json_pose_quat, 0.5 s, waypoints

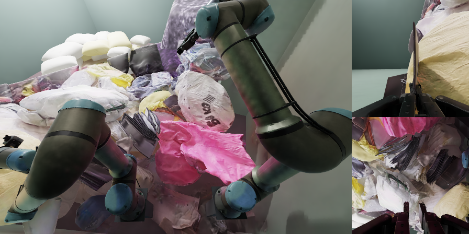R 503 -24 748, 13 65 -75, -98 21 1, 18. L 146 851 517, 17 98 -13, -3 -13 -99, 3. Camera -98 -1 1016, 63 1 -77, -2 -100 -3
{"right": {"position": [0.503, -0.024, 0.748], "rotation": [0.273, -0.585, 0.728, 0.229], "gripper": 0.018}, "left": {"position": [0.146, 0.851, 0.517], "rotation": [0.657, -0.749, 0.066, -0.055], "gripper": 0.003}}

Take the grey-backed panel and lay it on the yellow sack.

{"right": {"gripper": 0.017}, "left": {"position": [0.147, 0.829, 0.502], "rotation": [0.658, -0.748, 0.066, -0.055], "gripper": 0.000}}
